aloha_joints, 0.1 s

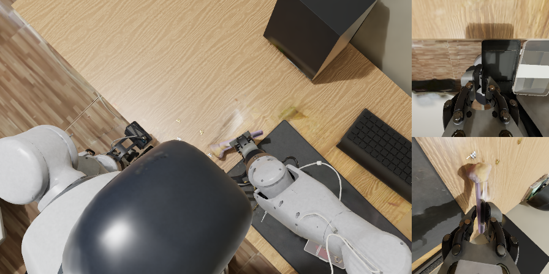R joints 21 -76 -52 -108 -86 -6 13, 344 37 59, 19 55 -81, 13 81 58, 18. L joints 138 -50 -66 -138 72 42 -43, 108 212 -7, 36 0 -93, 0 -100 1, 1. Camera 143 -32 1275, 12 12 -99, 70 -72 0
[2.415, -0.871, -1.149, -2.416, 1.261, 0.735, -0.751, 0.01, 0.370, -1.319, -0.914, -1.891, -1.493, -0.101, 0.223, 0.15]

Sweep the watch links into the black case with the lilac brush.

[2.415, -0.871, -1.149, -2.416, 1.261, 0.735, -0.751, 0.00, 0.358, -1.323, -0.918, -1.882, -1.499, -0.095, 0.225, 0.00]
